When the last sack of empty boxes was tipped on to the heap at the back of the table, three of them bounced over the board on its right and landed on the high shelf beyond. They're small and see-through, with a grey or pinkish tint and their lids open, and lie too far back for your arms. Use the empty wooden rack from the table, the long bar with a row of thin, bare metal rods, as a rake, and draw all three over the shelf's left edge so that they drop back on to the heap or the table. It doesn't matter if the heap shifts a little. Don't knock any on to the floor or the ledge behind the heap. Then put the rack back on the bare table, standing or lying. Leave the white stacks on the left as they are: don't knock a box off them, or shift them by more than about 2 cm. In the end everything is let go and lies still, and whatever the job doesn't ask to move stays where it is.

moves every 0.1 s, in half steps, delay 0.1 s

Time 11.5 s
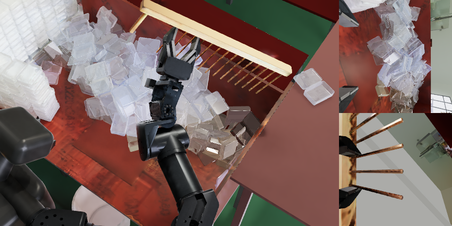C556 R516701453529451582413451501061e511749328 L395824449574532559562501422107e294775364

R638514527501502497490
R636522528500502496490
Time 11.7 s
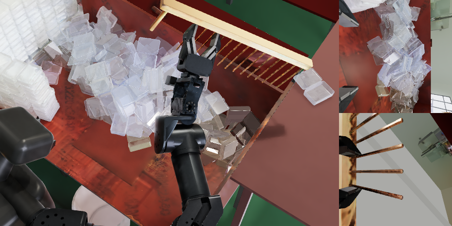C556 R530701456527450582412453501061e511750329 L395824449574532559562501422107e294775364

R629522527501502495490
R627522524500502496490
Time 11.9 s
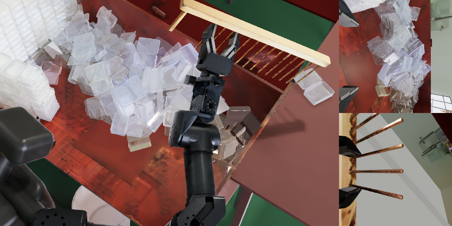C556 R543703458526449582411455501061e510751333 L395824449574532559562501422107e294775364

R603518522
R586514517501502497490
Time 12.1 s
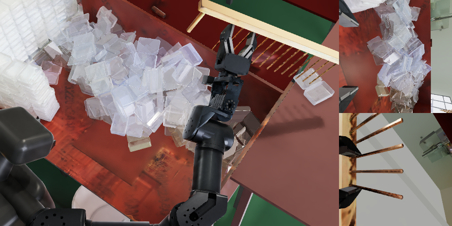C556 R554706461525449582410457501061e509750338 L395824449574532559562501422107e294775364

R557508515
R545508513
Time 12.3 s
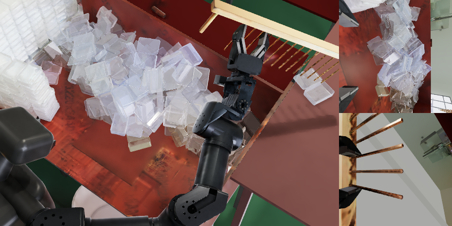C556 R560707462524448582409458500061e509750342 L395824449574532559562501422107e294775364

R521502509
R506500503
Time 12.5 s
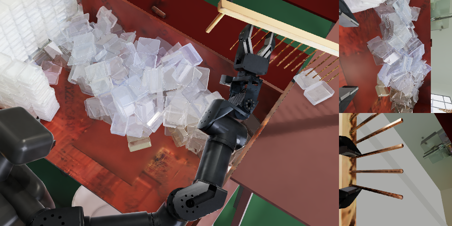C556 R566708463525448582409458501061e507750346 L395824449574532559562501422107e294775364

hold
hold
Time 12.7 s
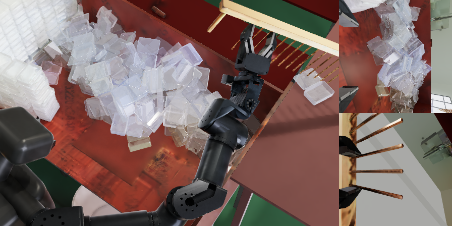C556 R566708463525448582409458501061e507750347 L395824449574532559562501422107e294775364

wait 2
R498528501
R500556500
R502574503
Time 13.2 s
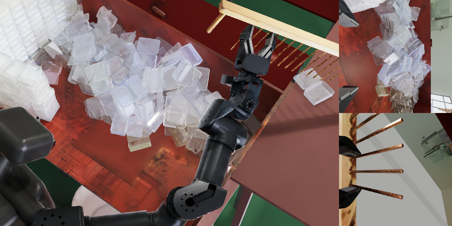C556 R566710463525447581409458500061e507751347 L395824449574532559562501422107e294775364

R500574504
R494548494
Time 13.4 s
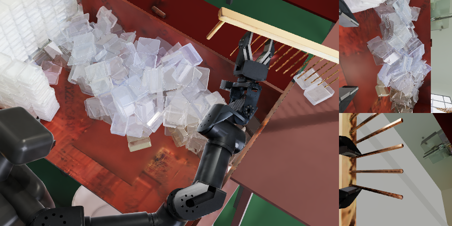C556 R566716463525447581409458500061e507754346 L395824449574532559562501422107e294775364

R488528484
R479508464
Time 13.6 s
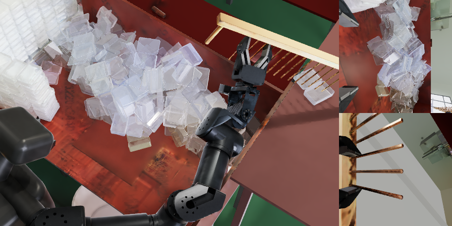C556 R565720463525448582409458500061e507755346 L395824449574532559562501422107e294775364

R473502453499502503490
R462498446
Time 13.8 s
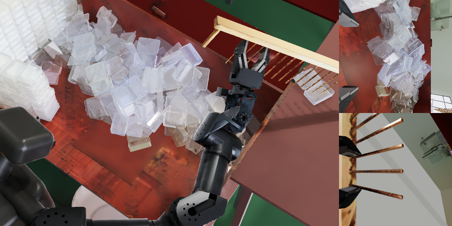C556 R563720459525448582410457501061e508756340 L395824449574532559562501422107e294775364

R449496444500500504490
R431494452
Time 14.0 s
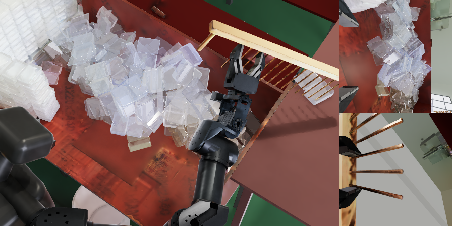C556 R558719454527448581410456501061e509757332 L395824449574532559562501422107e294775364

R415494461500502504490
R399492485499502505490
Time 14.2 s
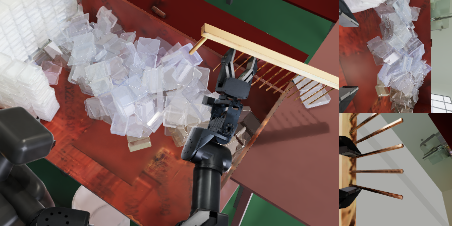C556 R551718449528449581411454502061e510757326 L395824449574532559562501422107e294775364

R388496507499500505490
R395494526500498504490
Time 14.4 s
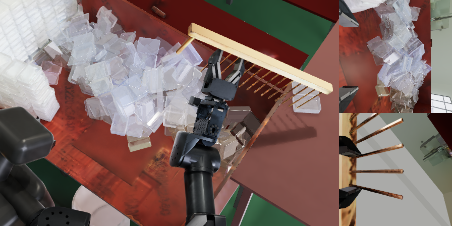C556 R542717448531450581412453504061e510757323 L395824449574532559562501422107e294775364

R407494535500498504490
R424494537500498504490
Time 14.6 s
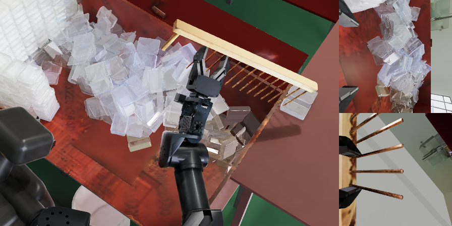C556 R534716449531450581413451504061e510757324 L395824449574532559562501422107e294775364

R435490535
R446492534499500503490
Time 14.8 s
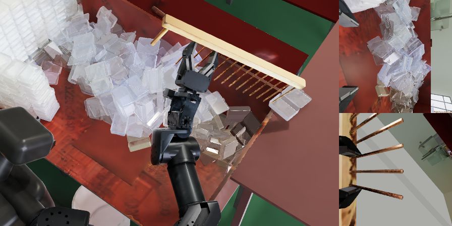C556 R525716454532451581414450504061e510758328 L395824449574532559562501422107e294775364

R448494535e492514542
R448492535501500502490e490516543
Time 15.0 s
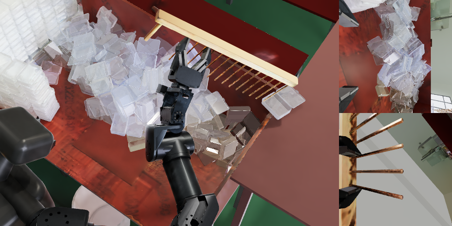C556 R520715457533451581414449504061e509758332 L395824449574532559562501422107e294775364

R454496536
R459486533
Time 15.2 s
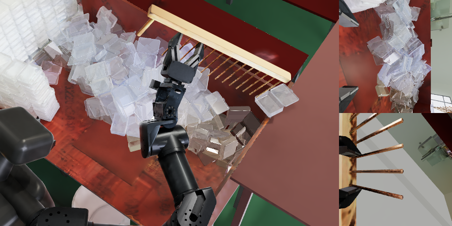C556 R517714460534451581414449505061e508759336 L395824449574532559562501422107e294775364

R465470527
R511448496499502498490
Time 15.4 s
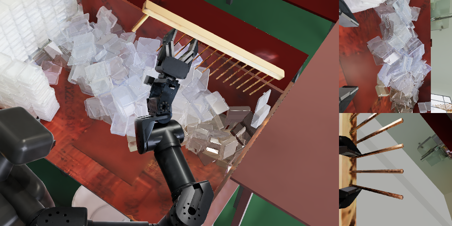C556 R512713464534452581415447505061e508759340 L395824449574532559562501422107e294775364

R555434468
R599442440501506495490
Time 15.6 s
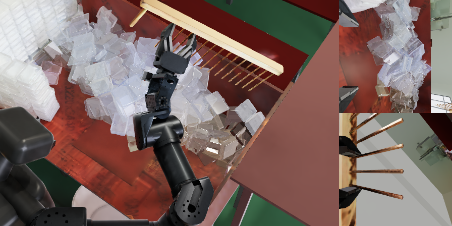C556 R511710464534453582415447505061e508758341 L395824449574532559562501422107e294775364

R611462431502506492490
R623486429499508494490
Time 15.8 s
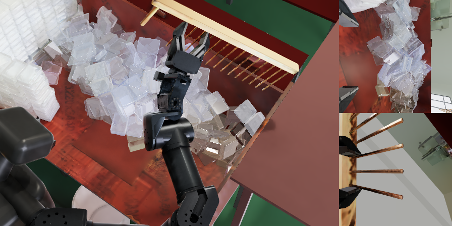C556 R523703458533451581414449505061e510754333 L395824449574532559562501422107e294775364

R625494428498508497490
R625500428498508497490
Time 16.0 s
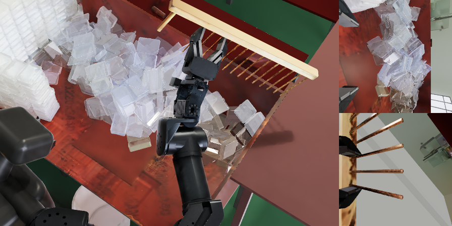C556 R531702453533451581413451506061e510753328 L395824449574532559562501422107e294775364

R625506428497506495490
R625510428497506495490
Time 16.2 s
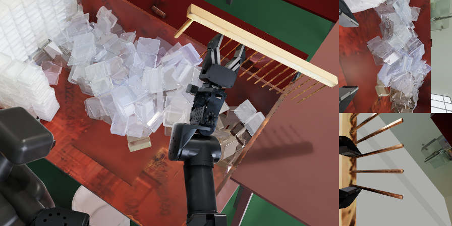C556 R543701446534451580413452507061e511751322 L395824449574532559562501422107e294775364

R625512425498508497490e496504465
R625516428498508497490e498506476
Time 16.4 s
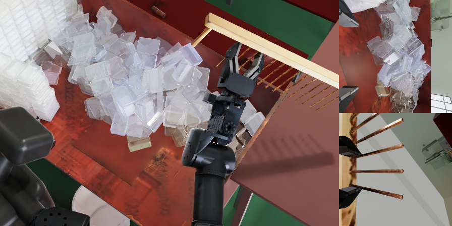C556 R557702438533451580412454509061e510751316 L395824449574532559562501422107e294775364

R623518429499508498490
R624520431498508497490
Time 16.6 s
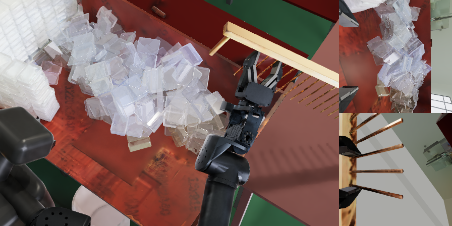C556 R566703432534451580411455510061e510751314 L395824449574532559562501422107e294775364

R623518429498506497490
R613514435499506498490
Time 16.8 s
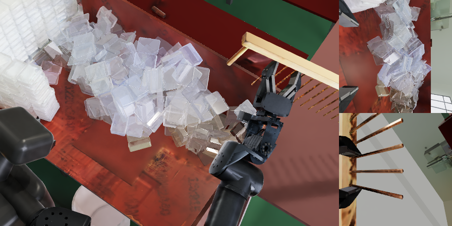C556 R580706424534451580410457512061e510751314 L395824449574532559562501422107e294775364

R597510444499506498490
R570508462
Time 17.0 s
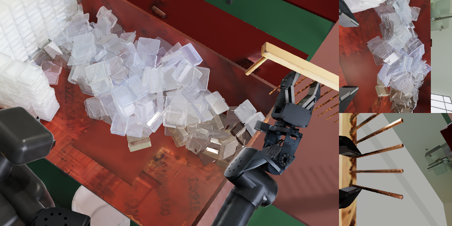C556 R591707418535451580410458513061e510750316 L395824449574532559562501422107e294775364

R553508472
R526504489
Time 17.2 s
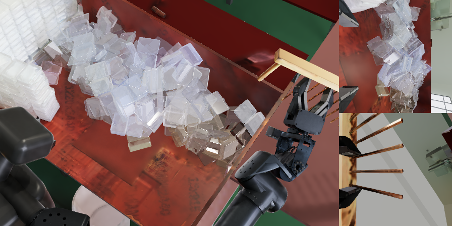C556 R598708414536451580410458514061e511749318 L395824449574532559562501422107e294775364

R510502497
hold
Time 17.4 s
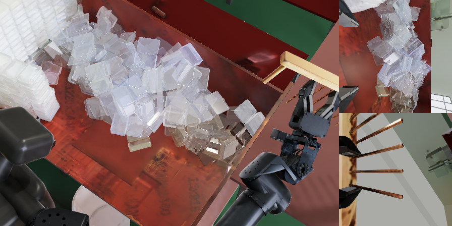C556 R600708413536451579410458515061e511748320 L395824449574532559562501422107e294775364

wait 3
R501530502
R501556502
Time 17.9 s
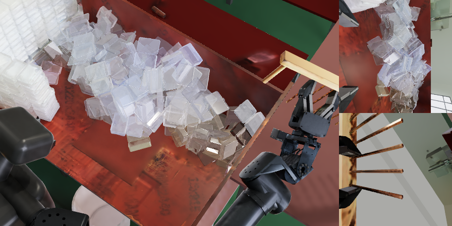C556 R600708413536451579410458515061e511749320 L395824449574532559562501422107e294775364

R502574503
R500572504
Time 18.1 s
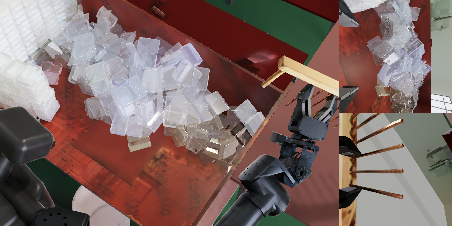C556 R600712413536450579410459515061e511750320 L395824449574532559562501422107e294775364

R488546507
R478526510
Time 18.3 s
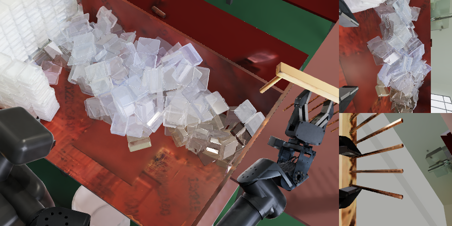C556 R600718413536450579410459515061e510753319 L395824449574532559562501422107e294775364

R455508519
R438502524
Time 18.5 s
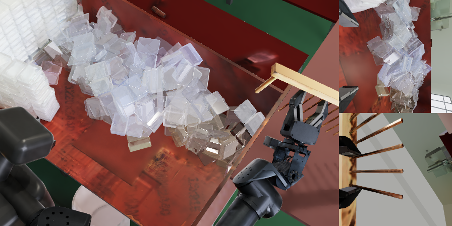C556 R596721415536451579410458515061e510754317 L395824449574532559562501422107e294775364

R414496538502498503490
R402494545
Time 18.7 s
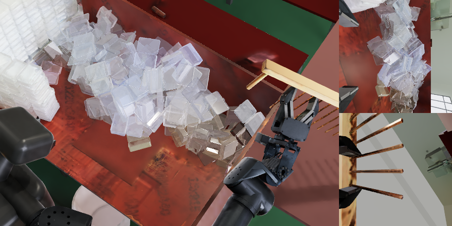C556 R590721418537451579411458515061e509755314 L395824449574532559562501422107e294775364

R396494551500496504490
R396496551
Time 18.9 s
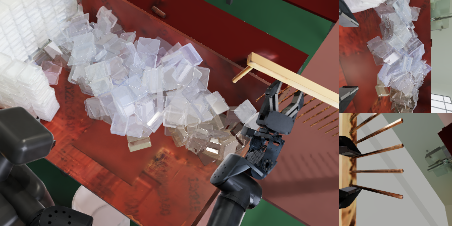C556 R580719423537451579411456515061e509756312 L395824449574532559562501422107e294775364

R397496553500496504490
R398496555
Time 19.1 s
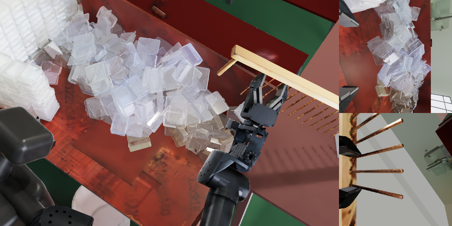C556 R570719428538452579412455514061e509756311 L395824449574532559562501422107e294775364

R397496557502496503490
R394496561502496503490
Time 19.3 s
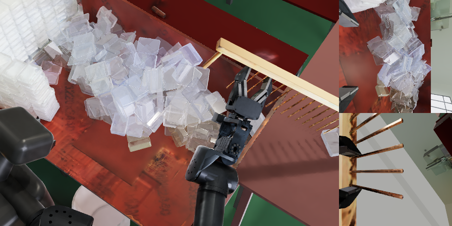C556 R560718433538452579412454514061e509757312 L395824449574532559562501422107e294775364

R394496561502496503490
R394492561502494503490e498526548
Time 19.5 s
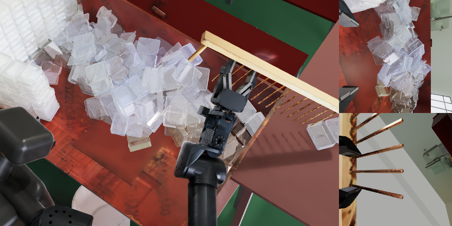C556 R550718439538452579413452513061e509759316 L395824449574532559562501422107e294775364

R398488559502496503490e497526555
R402490559503496505490
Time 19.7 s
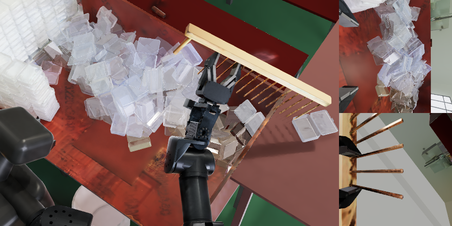C556 R540717445538452579413452512061e509761320 L395824449574532559562501422107e294775364

R414494555502496503490
R423492547501496502490
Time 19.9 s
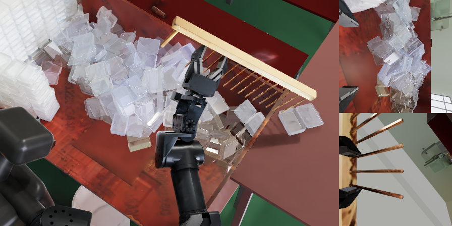C556 R531716450538452579414450511061e509762326 L395824449574532559562501422107e294775364

R440490537
R446492534501498502490
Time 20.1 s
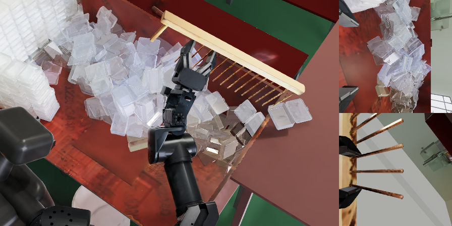C556 R524716455538453579414449511061e508763331 L395824449574532559562501422107e294775364

R449494532
R449492532501498502490
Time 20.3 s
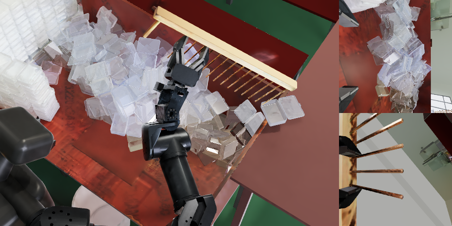C556 R521715457538453579415449511061e508764334 L395824449574532559562501422107e294775364

R454492529
R459494526501498502490
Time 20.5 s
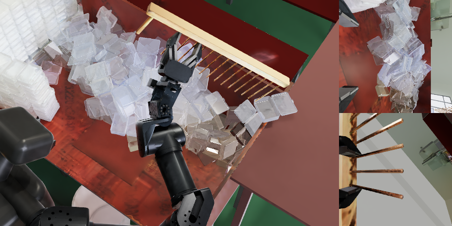C556 R516715460538453580415448510061e507764338 L395824449574532559562501422107e294775364

R471496521
R475496517
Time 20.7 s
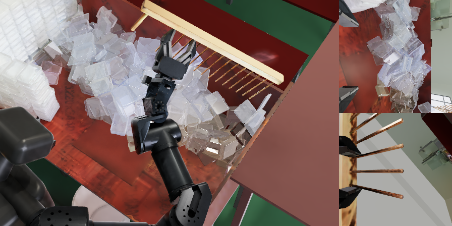C556 R511714463538453580415447510061e506764341 L395824449574532559562501422107e294775364

R487498510
R495500503
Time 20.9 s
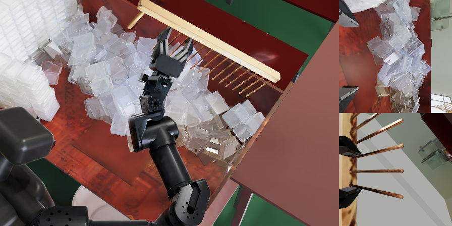C556 R509714465538453580415447509061e506764343 L395824449574532559562501422107e294775364

R500500500
hold
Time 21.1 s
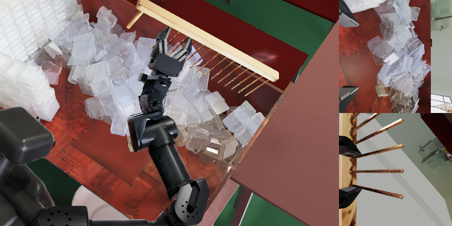C556 R509714465538453580415447509061e505764344 L395824449574532559562501422107e294775364

hold
R484524496489500502490
R464550491479500503490
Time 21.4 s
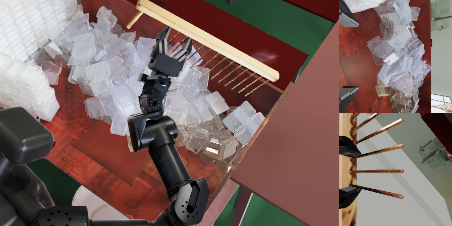C556 R509714465538453580415447509061e505764344 L395824449574532559562501422107e294775364

R439580482465500504490
R424600477454500504490
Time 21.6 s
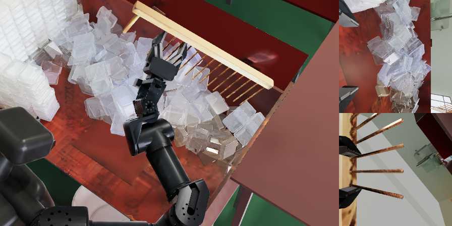C556 R505719464539459583416447513061e506764342 L395824449574532559562501422107e294775364

R412604472447500505490
R410596469446502503490
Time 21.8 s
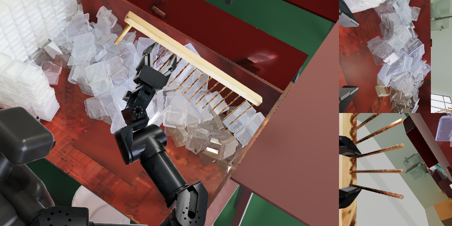C556 R496732461541480589418449526061e507763338 L395824449574532559562501422107e294775364

R409592470448502502490
R409594470446502503490
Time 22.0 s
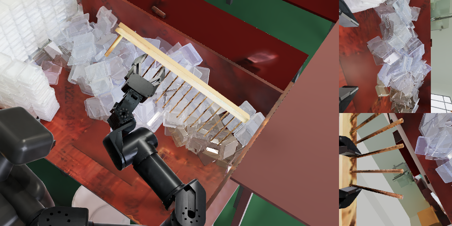C556 R488743458543498590420454537061e508761338 L395824449574532559562501422107e294775364

R410600471448500502490
R414602471453498502490e486514543
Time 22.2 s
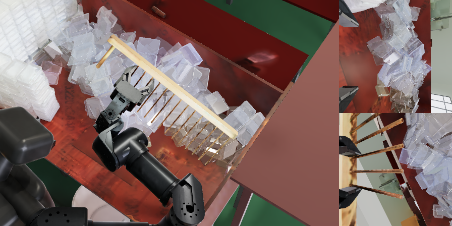C556 R482751455544513589421459545061e508760339 L395824449574532559562501422107e294775364

R425612470454498504490e481528539
R428620468455498505490
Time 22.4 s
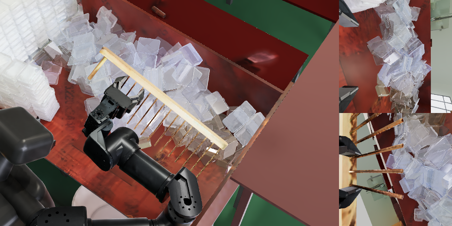C556 R472764452544532584421469553061e506761344 L395824449574532559562501422107e294775364

R435626468459496505490
R438630469462496506490
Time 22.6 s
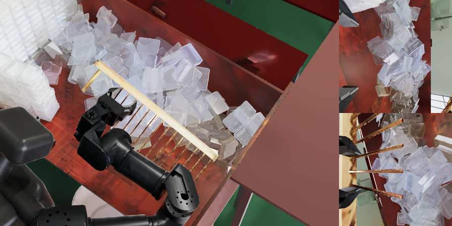C556 R467772449544542579422474557061e504764347 L395824449574532559562501422107e294775364

R449638467462496506490
R451638468465496507490
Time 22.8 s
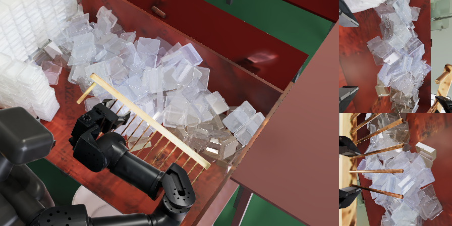C556 R461785446542553574422480559061e502767350 L395824449574532559562501422107e294775364

R458640467466496506490
R459642466467496507490
